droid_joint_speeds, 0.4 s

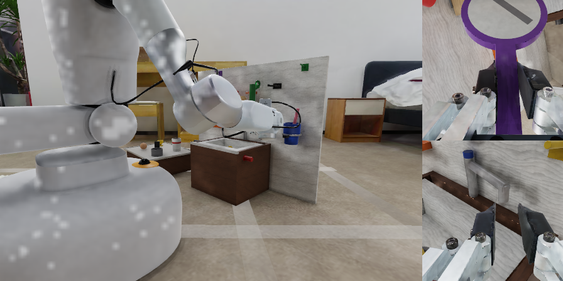R joints -43 60 4 77 27 -3 -30, 614 -94 293, 68 69 -26, 71 -70 0, 19. L joints -80 -42 125 -128 -41 34 3, 495 181 450, 64 -14 -76, -73 20 -65, 18. Camera -212 -768 448, 62 76 -18, 77 -63 0

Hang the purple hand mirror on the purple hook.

[0.00, 0.00, 0.00, 0.00, 0.00, 0.00, 0.00, 0.81, -0.22, -0.52, 0.23, 0.17, 0.29, -0.35, 0.24, 0.99]
